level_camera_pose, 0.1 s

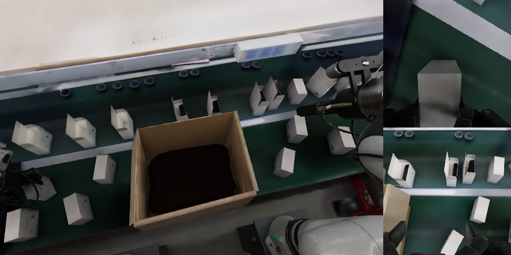R 357 471 297, -9 89 44, 98 1 18, 89. L -628 770 123, 0 100 0, 76 0 65, 50. Camera 852, 0 89 45, 100 0 0
R589618324491589544598501518089 L343692281500600500576500565050

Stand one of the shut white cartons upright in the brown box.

L344685281500600500576500565050
